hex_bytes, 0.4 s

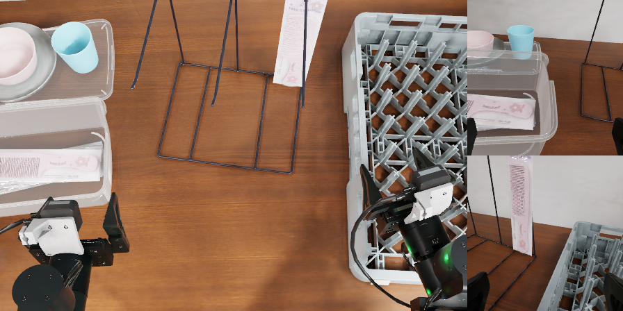R 238 699 260, -28 6 96, 96 -6 28, 82. L -226 726 207, -2 25 97, 100 -9 4, 95. Camera 892, 0 93 37, 100 0 0

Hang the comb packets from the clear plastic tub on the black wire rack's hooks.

8568C9AD7ADC83F80752186E6F08E7A0161F5C3104
